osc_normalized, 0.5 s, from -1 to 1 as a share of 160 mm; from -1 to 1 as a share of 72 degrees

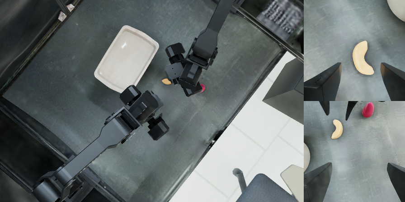R 64 -84 173, 11 51 -85, 98 -21 0, 65. L 50 61 72, -19 -37 -91, -89 46 0, 45. Camera 133 -168 1410, -7 8 -99, 78 63 0

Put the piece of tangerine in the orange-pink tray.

[0.170, 0.001, -0.004, 0.031, 0.010, -0.037, -0.54, -0.002, 0.001, 0.000, 0.000, 0.005, -0.001, -0.08]
